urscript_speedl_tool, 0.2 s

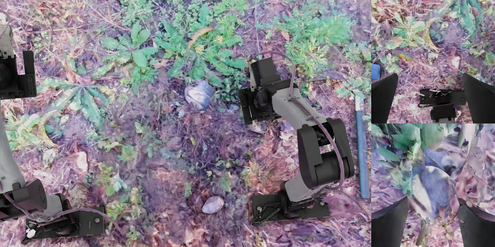R 213 1278 463, -9 97 23, 98 4 21, 64. L -397 984 425, -5 90 44, 100 1 10, 87. Camera 1472, 0 94 33, 100 0 0

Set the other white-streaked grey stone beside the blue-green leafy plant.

speedl(in_tool([-0.004, 0.000, 0.004, 0.00, -0.02, 0.03]), a=5) # right
rq_move(188) # right
speedl(in_tool([0.000, 0.000, 0.000, 0.00, 0.00, 0.00]), a=5) # left
rq_move(0) # left
